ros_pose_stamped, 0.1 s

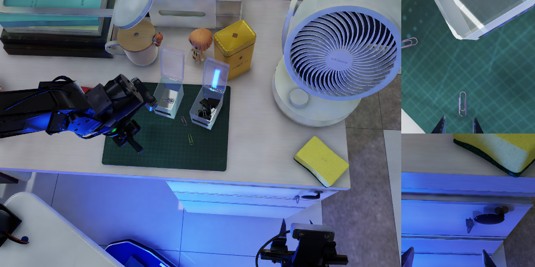R 367 -227 -13, 74 45 -50, 51 -86 -2, 53. L 331 208 41, 30 12 -95, -23 -95 -19, 21. Camera 219 -117 735, 26 23 -94, 57 -82 -5
right_pose: {position: {x: 0.3668, y: -0.2267, z: -0.0129}, orientation: {x: -0.835, y: -0.226, z: -0.482, w: 0.140}}
right_gripper: {position: 0.0528}
left_pose: {position: {x: 0.3313, y: 0.2080, z: 0.0409}, orientation: {x: -0.978, y: 0.129, z: -0.144, w: 0.079}}
left_gripper: {position: 0.0214}

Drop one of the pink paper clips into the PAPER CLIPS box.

right_pose: {position: {x: 0.3670, y: -0.2267, z: -0.0127}, orientation: {x: -0.835, y: -0.226, z: -0.483, w: 0.140}}
right_gripper: {position: 0.0531}
left_pose: {position: {x: 0.3363, y: 0.2099, z: 0.0204}, orientation: {x: -0.978, y: 0.133, z: -0.144, w: 0.077}}
left_gripper: {position: 0.0215}
